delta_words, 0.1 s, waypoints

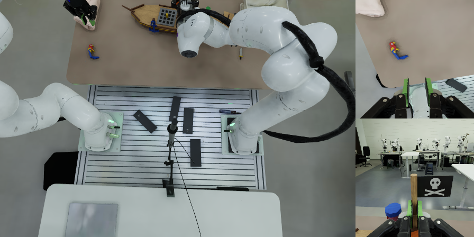R 38 752 813, -5 1 100, 100 0 5, 9. L -389 751 638, 0 100 0, 98 0 -20, 30. Camera 1003, 1 97 25, 100 -1 0

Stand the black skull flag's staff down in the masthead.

R down 5 away 2 tipaway 0 close 9 L right 0 tipaway 0 close 1
